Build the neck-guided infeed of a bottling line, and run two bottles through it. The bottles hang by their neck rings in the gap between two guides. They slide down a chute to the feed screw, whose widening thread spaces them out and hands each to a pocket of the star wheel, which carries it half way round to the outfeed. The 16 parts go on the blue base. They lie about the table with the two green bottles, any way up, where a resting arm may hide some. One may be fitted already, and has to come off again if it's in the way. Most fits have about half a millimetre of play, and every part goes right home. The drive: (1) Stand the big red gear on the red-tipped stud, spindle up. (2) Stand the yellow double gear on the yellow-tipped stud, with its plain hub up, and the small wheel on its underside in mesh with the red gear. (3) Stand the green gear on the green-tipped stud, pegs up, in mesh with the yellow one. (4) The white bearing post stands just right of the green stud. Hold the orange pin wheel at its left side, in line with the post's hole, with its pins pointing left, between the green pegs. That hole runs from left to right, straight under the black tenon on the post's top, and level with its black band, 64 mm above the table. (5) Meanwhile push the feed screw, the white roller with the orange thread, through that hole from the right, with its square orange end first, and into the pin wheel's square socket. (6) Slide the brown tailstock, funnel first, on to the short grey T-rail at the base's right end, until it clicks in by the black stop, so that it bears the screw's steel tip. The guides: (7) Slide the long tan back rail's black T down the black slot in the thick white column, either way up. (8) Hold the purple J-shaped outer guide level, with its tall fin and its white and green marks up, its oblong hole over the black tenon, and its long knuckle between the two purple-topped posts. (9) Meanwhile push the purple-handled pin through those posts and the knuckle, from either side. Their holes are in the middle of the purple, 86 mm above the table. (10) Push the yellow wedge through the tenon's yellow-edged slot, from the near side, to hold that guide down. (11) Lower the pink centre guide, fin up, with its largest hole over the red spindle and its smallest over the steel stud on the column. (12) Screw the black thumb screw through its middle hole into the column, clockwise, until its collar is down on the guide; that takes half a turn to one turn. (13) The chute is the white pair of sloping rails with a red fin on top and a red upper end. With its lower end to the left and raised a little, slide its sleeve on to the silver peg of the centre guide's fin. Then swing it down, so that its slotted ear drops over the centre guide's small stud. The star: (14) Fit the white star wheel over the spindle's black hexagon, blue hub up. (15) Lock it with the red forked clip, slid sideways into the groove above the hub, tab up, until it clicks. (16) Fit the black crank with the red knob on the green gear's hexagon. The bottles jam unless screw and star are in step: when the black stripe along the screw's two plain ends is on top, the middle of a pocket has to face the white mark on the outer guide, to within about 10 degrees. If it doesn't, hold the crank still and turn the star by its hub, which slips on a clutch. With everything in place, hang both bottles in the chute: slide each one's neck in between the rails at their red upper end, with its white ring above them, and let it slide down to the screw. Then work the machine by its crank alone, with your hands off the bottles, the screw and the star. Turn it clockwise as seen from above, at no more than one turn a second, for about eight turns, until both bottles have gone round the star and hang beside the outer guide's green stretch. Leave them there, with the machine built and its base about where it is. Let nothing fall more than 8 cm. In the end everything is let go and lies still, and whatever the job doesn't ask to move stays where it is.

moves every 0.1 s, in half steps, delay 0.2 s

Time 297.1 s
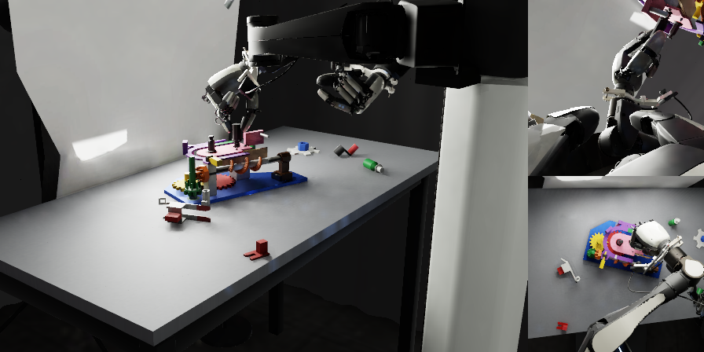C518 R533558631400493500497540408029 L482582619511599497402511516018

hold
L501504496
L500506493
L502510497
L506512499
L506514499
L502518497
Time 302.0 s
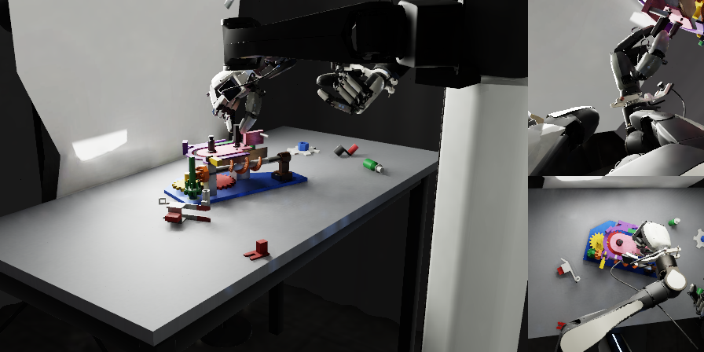C518 R533558631400493500497540408029 L482582620506600494423508563018

L499502494
L501502496
L500500500
hold
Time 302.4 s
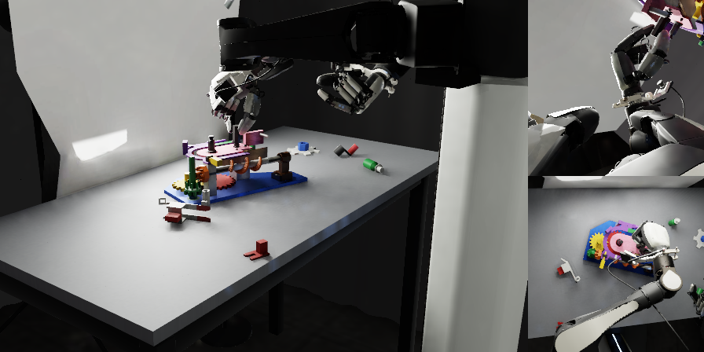C518 R533558631400493500497540408029 L482583619506600495426508566018

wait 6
L500504500
L500508500
L500512500
L500514500
L500500500
hold
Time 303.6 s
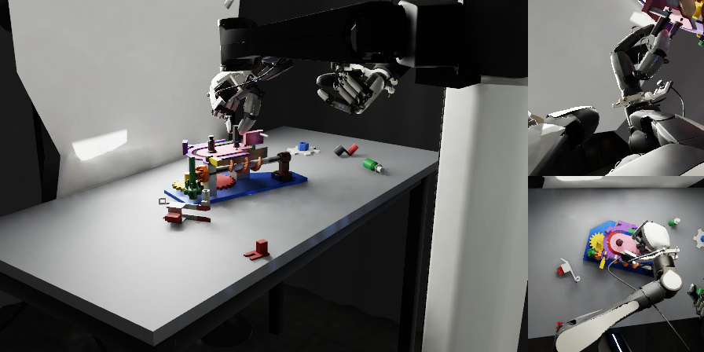C518 R533558631400493500497540408029 L482583620506600494426508566018

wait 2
L503504500501512498490
L501504498500524497490
L501504498501530498490
L501504498501528498490
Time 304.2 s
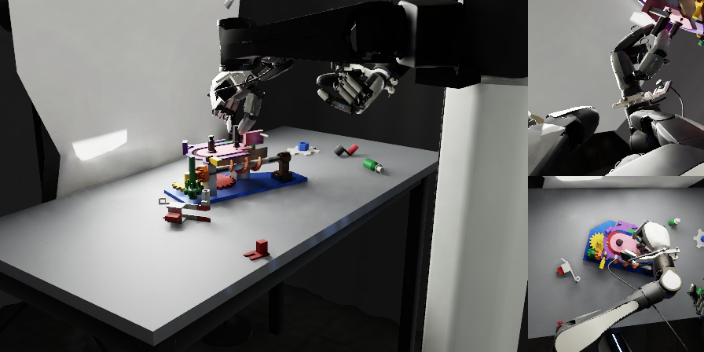C518 R533558631400493500497540408029 L482583620505600493429508570018

L500504497501528498490
L498504499501528498490
L498504499501528498490
L498502499500528500490
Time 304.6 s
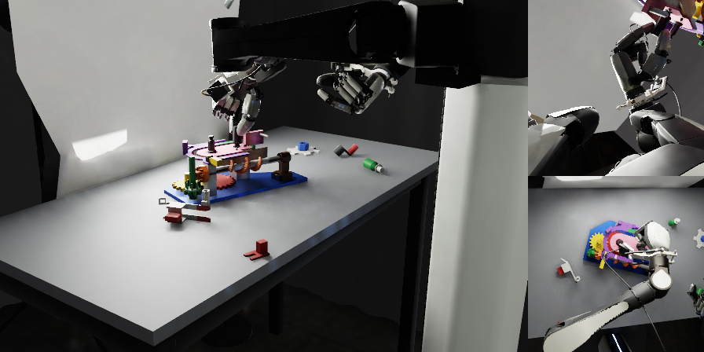C518 R533558631400493500497540408029 L482583620504600493445509583018

L498502499503528500490
L498502499503528500490
L496502499501528498490
L494502498501528498490
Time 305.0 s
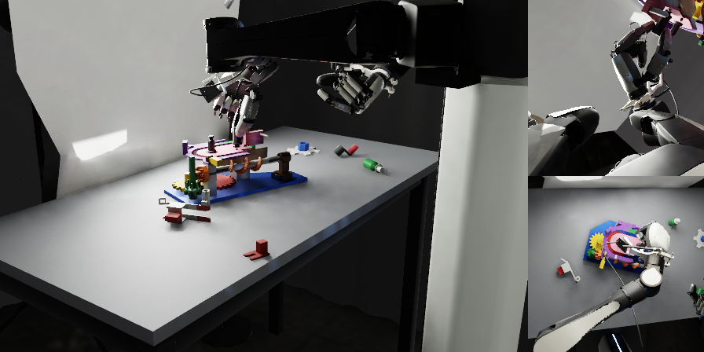C518 R533558631400493500497540408029 L482584620503600492463509593018

L496502499501526498490
L496504499501526498490
L497504500501514498490
L496502499
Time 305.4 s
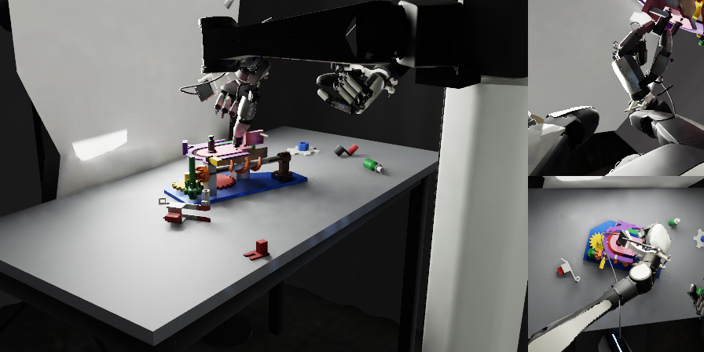C518 R533558631400493500497540408029 L482584619500600491484509598018

L494502498
L496502499
L500500500
hold
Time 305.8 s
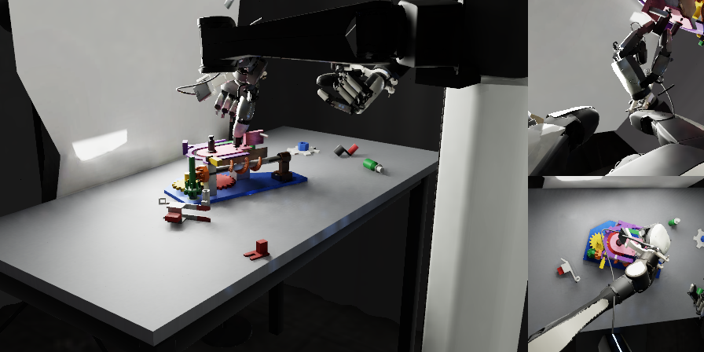C518 R533558631400493500497540408029 L482584620501600492488508599018

hold
hold
hold
hold
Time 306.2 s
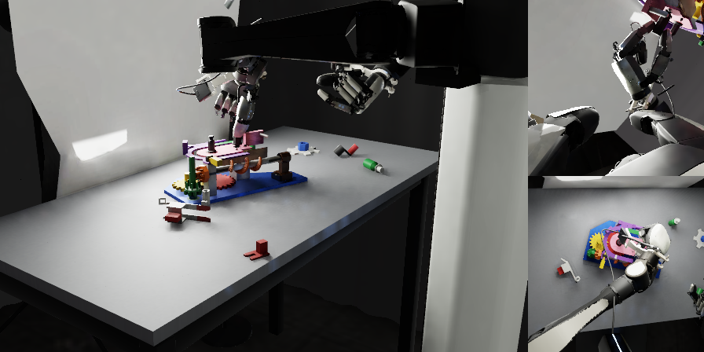C518 R533558631400493500497540408029 L482584620501600492487508599018

hold
hold
L499498502500504500490
L500496503500508500490
L500496503500508497490
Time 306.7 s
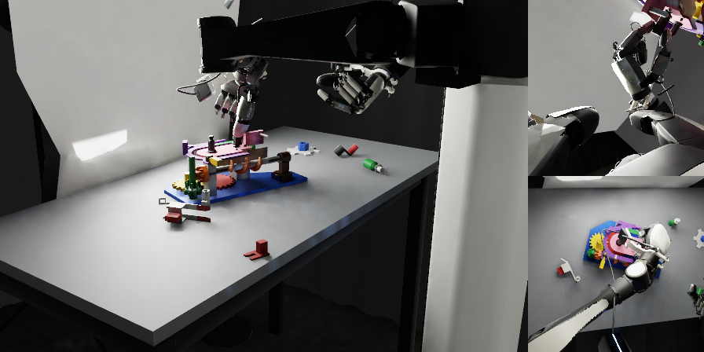C518 R533558631400493500497540408029 L482584620501600492488508599018

L499498502500508497490
L499498502502508497490
L499498502502508497490
L497498500502508497490
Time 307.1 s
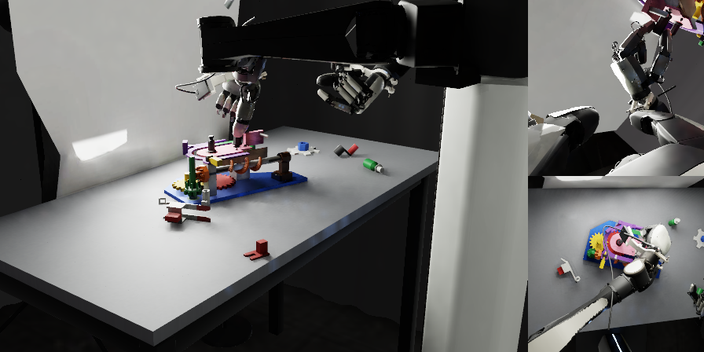C518 R533558631400493500497540408029 L482584620499600491495509599018

L499498502502506497490
hold
hold
L497500500
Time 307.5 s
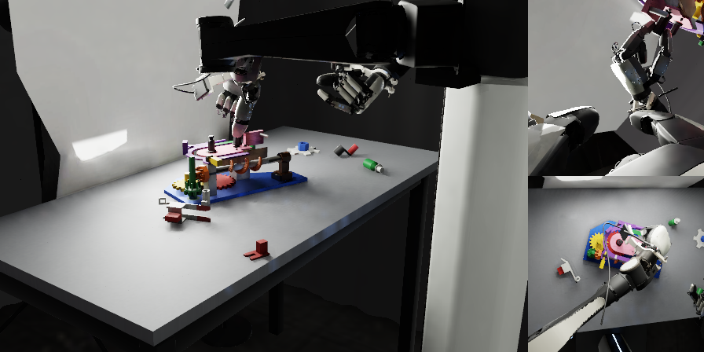C518 R533558631400493500497540408029 L482584620499600492501508600018

hold
L500500500
hold
hold
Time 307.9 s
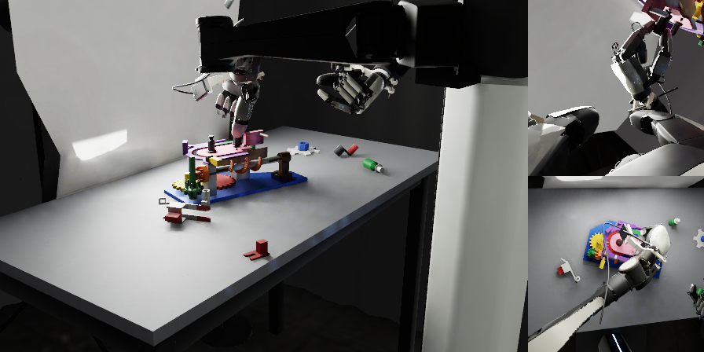C518 R533558631400493500497540408029 L482584619500600492501508600018

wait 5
L500500500500500500518
L500500500500500500518
L500500500500500500513
L502498501500500500508
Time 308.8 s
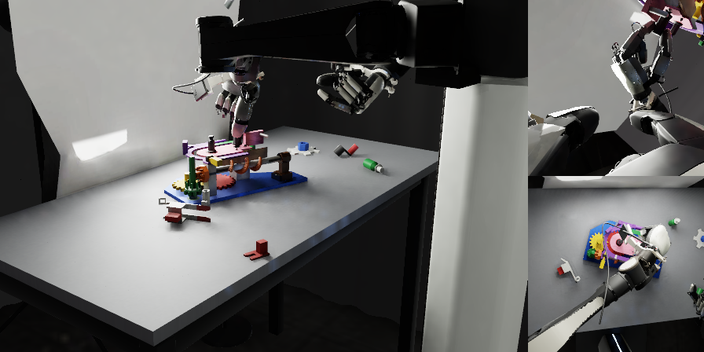C518 R533558631400493500497540408029 L482585619500600492501508600021

L500494503501500498506
L500496503500500500505
L502496504
L500496503
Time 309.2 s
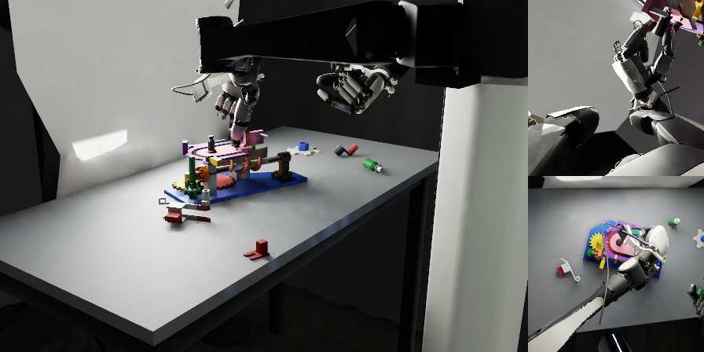C518 R533558631400493500497540408029 L482585619500600491501509600024

L503496502500490500500
L507496505499480502500
L502494504500476507500
L502494504500474507500
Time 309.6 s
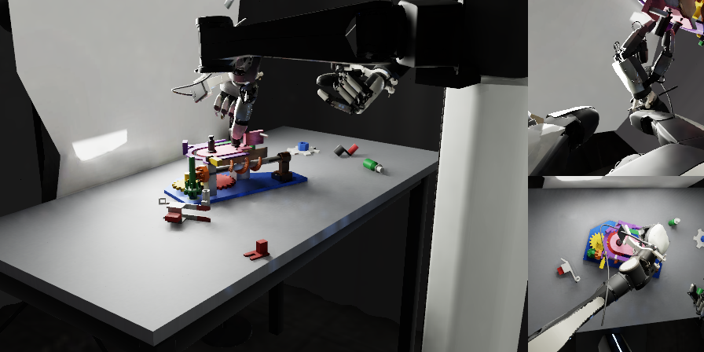C518 R533558631400493500497540408029 L481584619503600491491509599024

L500496503499470509500
L499498502498466506500
L498498503498466506500
L496496502499464504500
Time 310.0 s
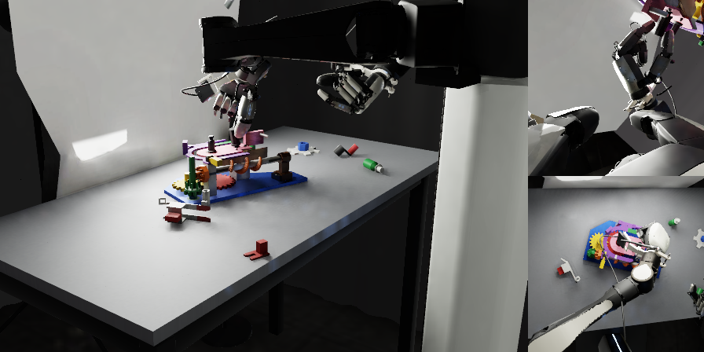C518 R533558631400493500497540408029 L482584619503600491471509595024

L499498502499464504500
L499498502499464504500
L502498501498464503500
L503498502498462503500
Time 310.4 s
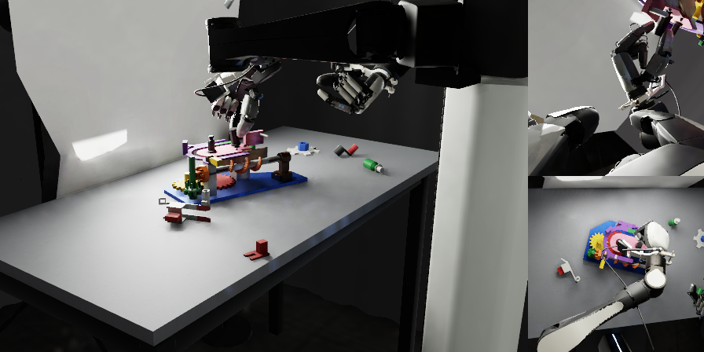C518 R533558631400493500497540408029 L481584619505600493445509583024

L503498502499462502500
L502498501499462502500
L502498501499462502500
L502498501499462502500
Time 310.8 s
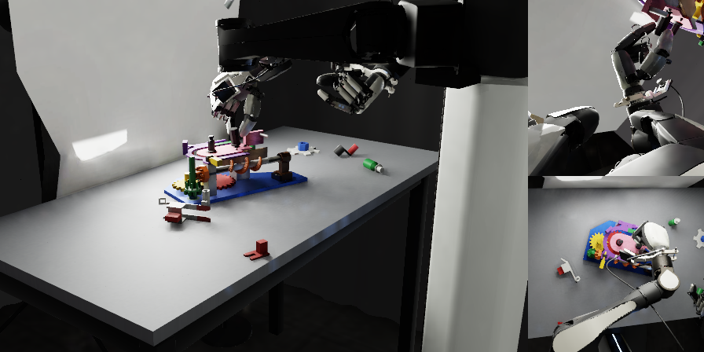C518 R533558631400493500497540408030 L482584619506600493427509568024

L503500502499462502500
L506500502499462502500
L506500502498462499500
L506498502498462499500
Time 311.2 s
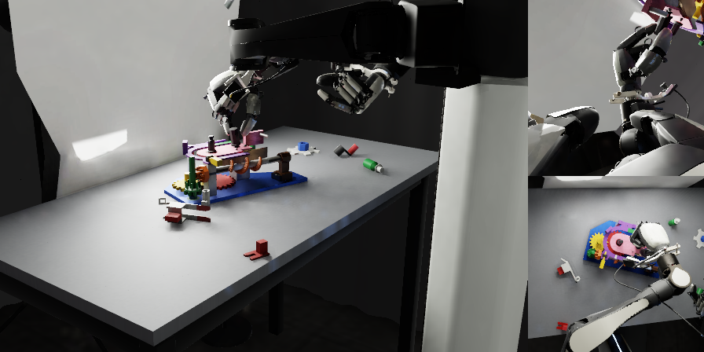C518 R533558631400493500497540408030 L481584619507600495411509546024

L503500502500462500500
L503500502499464502500
L504500501497466500500
L506498502500466500500
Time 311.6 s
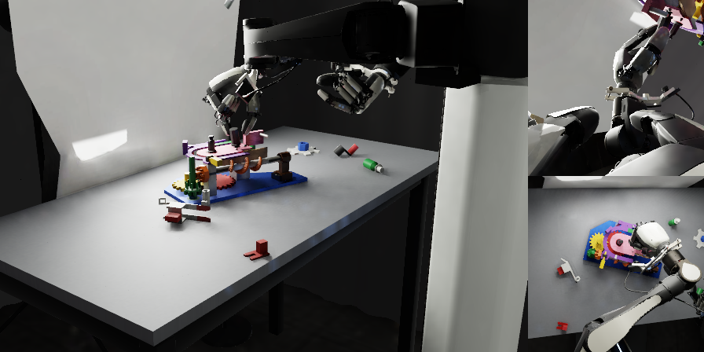C518 R533558631400493500497540408030 L481583619508600497403509521024

L506500502500480500500
L504500501498494499500
L504500501
hold
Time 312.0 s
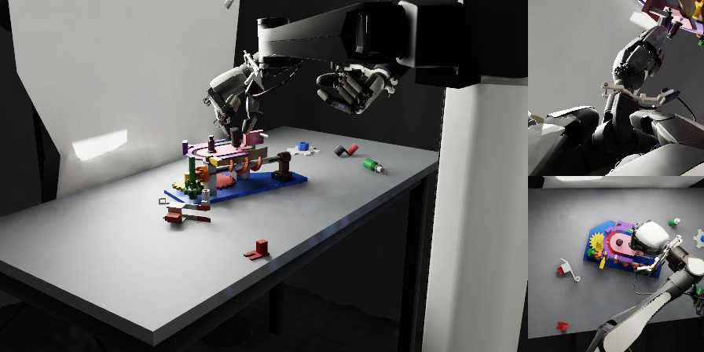C518 R533558631400493500497540408030 L482583619508600498400508504024

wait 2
L501502496508500499500
L497504490515500496500
L494506484513500495500
L491504481512500496500
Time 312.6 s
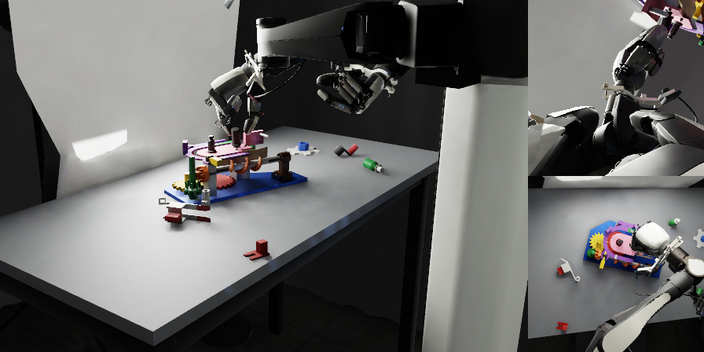C518 R533558631400493500497540408030 L483583620510600502401509504024

L493504485513502495500
L495504487511502495500
L495504487510500497500
L497504490504500498480
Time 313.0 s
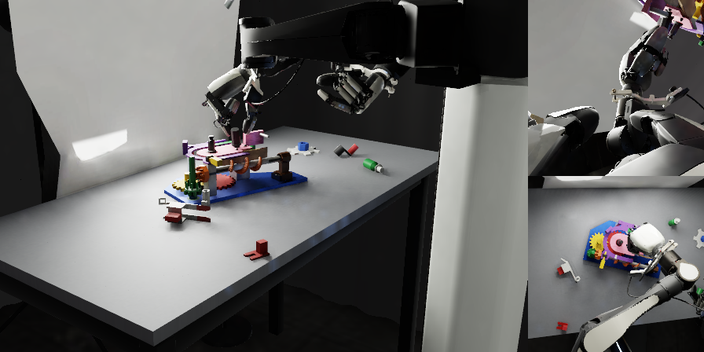C518 R533558631400493500497540408030 L482583619513598514401512506025

L500504493500500500480
L500502497500500500489
L501502498500500500494
L502504497500500500494
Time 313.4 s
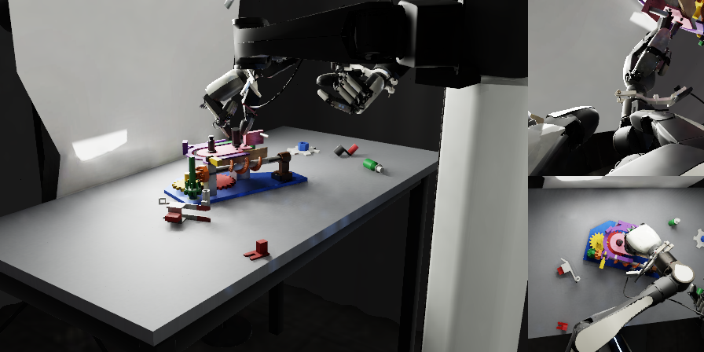C518 R533558631400493500497540408030 L481584617514598517401513506018

L501502498500500500494
hold
hold
hold
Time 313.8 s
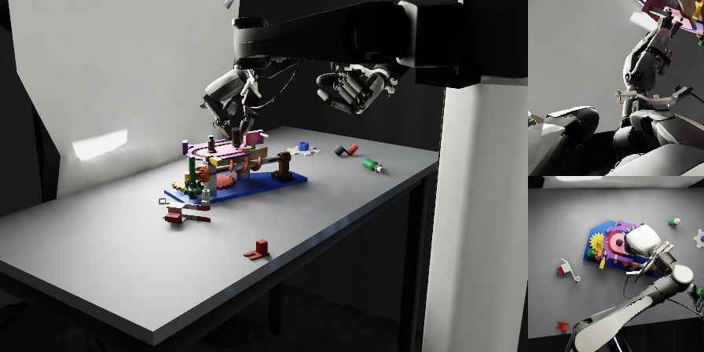C518 R533558631400493500497540408030 L481584617513598517401513506018

hold
L502498504489500502490
L501496508479500505490
L501496508484500506490
L503496510487498505490
L502496511487500505490
L503500510487500505490
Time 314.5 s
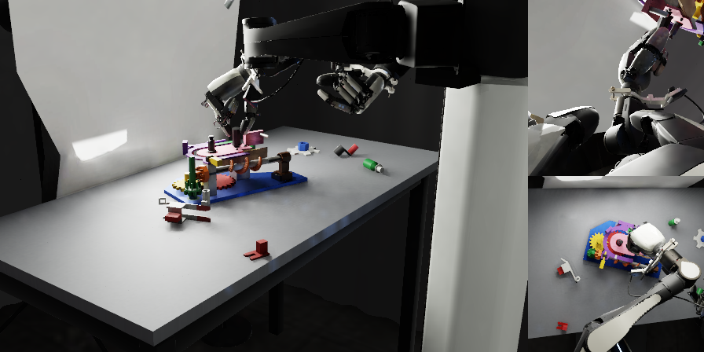C518 R533558631400493500497540408030 L481584618511599507401511505017

L503502507488500504490
L502502504493500503490
hold
hold
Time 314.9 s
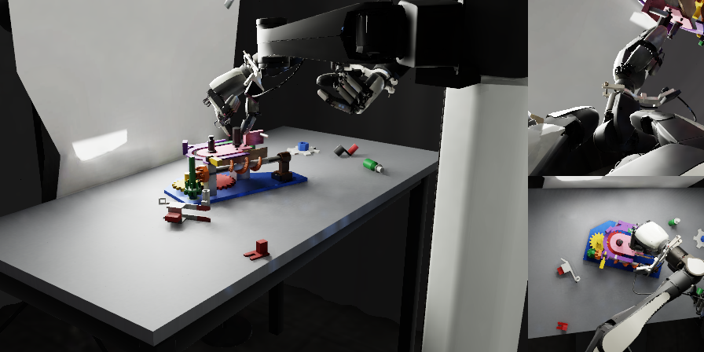C518 R533558631400493500497540408030 L482584619509600498400509505017

hold
L500500500500516500490
L500500500503532500490
L500500500503540500490
L500500500501540498490
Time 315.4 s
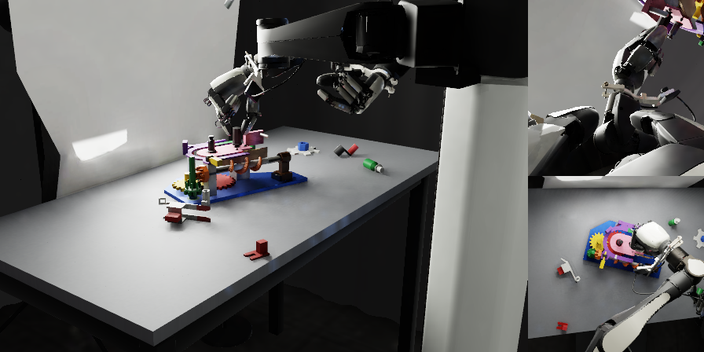C518 R533558631400493500497540408030 L482584619508600497401508511017

L499502502500540500490
L499500502501540498490
L498500499501542498490
L500500500501542498490
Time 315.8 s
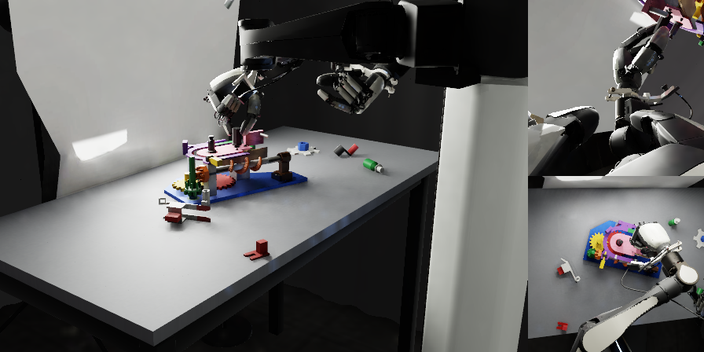C518 R533558631400493500497540408030 L482584619507600495408508537017

L500502500501540498490
L500502500502540497490
L501502498502540497490
L501502498502538497490
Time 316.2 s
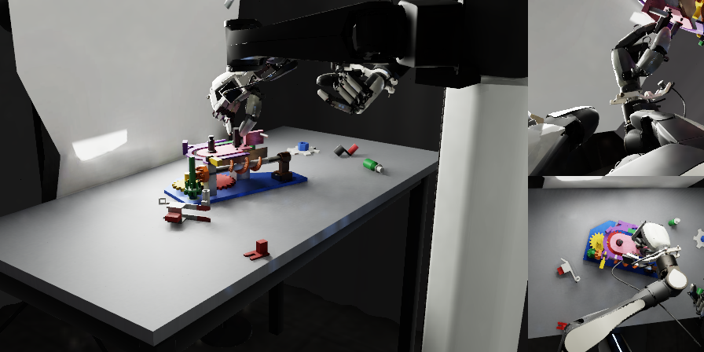C518 R533558631400493500497540408030 L482584619505600492422509562017

L501502498502538497490
L501502498502540497490
L500500500502540497490
L500502500502538497490
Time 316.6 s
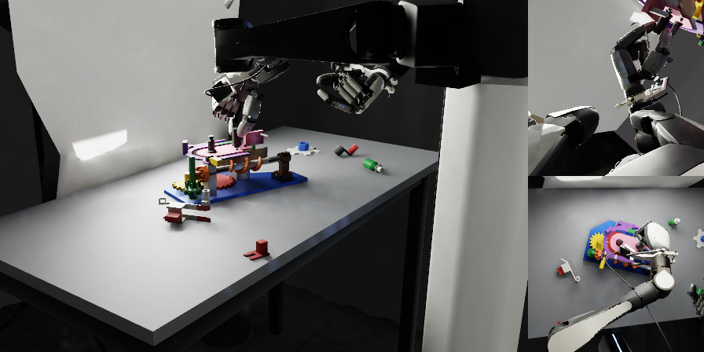C518 R533558631400493500497540408030 L482584619502600491446509583017

L501502498502538497490
L501502498502538497490
L500502500502536497490
L497502500502534497490
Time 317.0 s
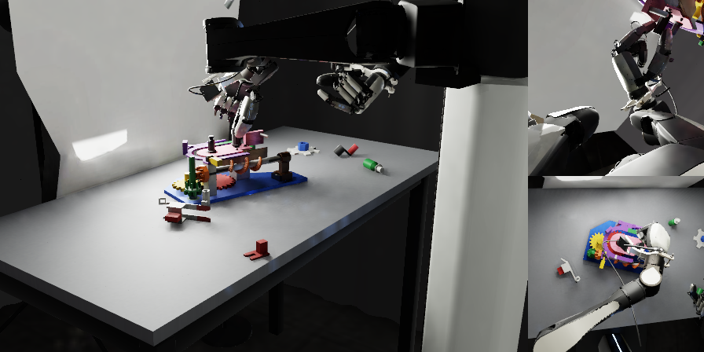C518 R533558631400493500497540408030 L482584619500600490468509594017

L499502502502532494490
L500502500502528494490
L498502499502512494490
L498502499502500494490
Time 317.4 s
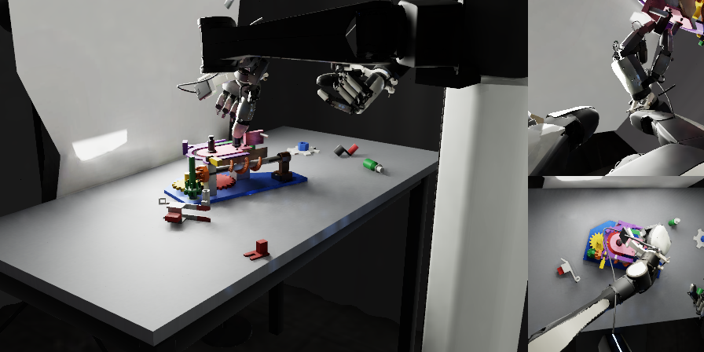C518 R533558631400493500497540408030 L482584619497599490494509599017

hold
hold
hold
hold
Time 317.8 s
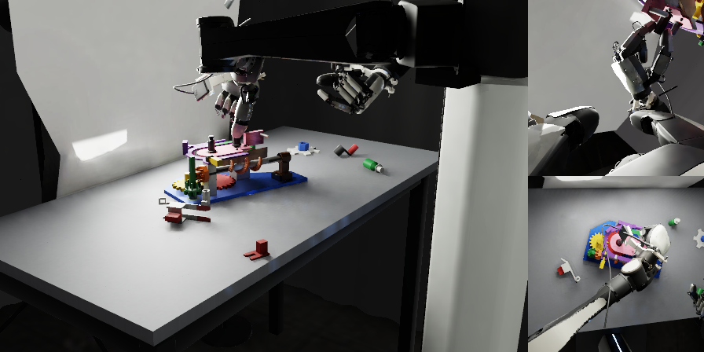C518 R533558631400493500497540408030 L482584619499600491497509600017

L498502499500500500518
L498500499500500500518
L498500499500500500513
L499498502500500500508
L500494503500500500506
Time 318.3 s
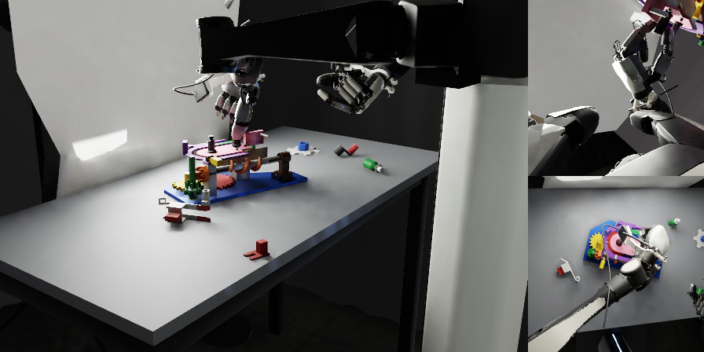C518 R533558631400493500497540408030 L482585619499600491497509600021

L500496503500500500505
L500496503
L500496503
L505496503500488500500
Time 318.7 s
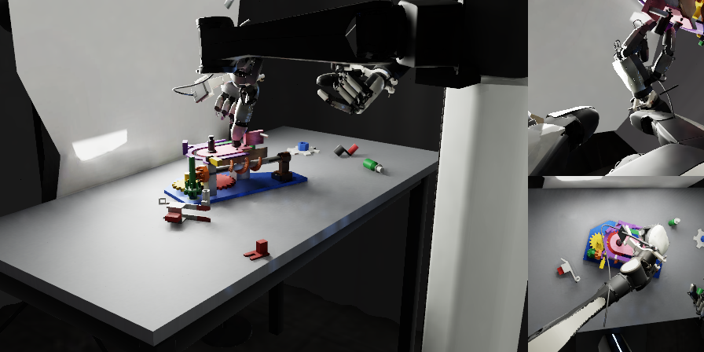C518 R533558631400493500497540408030 L482585619500600491497509599024

L509494504502476501500
L502494504500472507500
L499496504500470507500
L494498501498466506500
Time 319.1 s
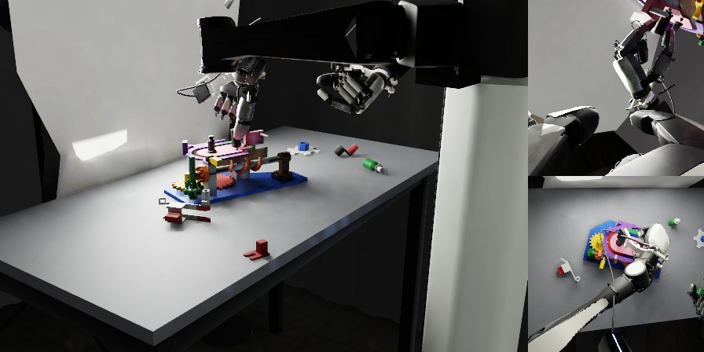C518 R533558631400493500497540408030 L482585619503600491484509598024

L493498500498464506500
L496498499498464506500
L499498502498464506500
L499498502498462503500
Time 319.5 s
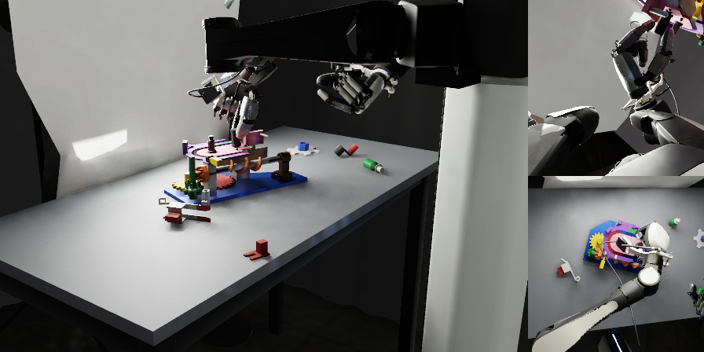C518 R533558631400493500497540408030 L482584619504600492459509591024

L499498502499462502500
L499498502499462502500
L500498500498462503500
L500498500498460503500
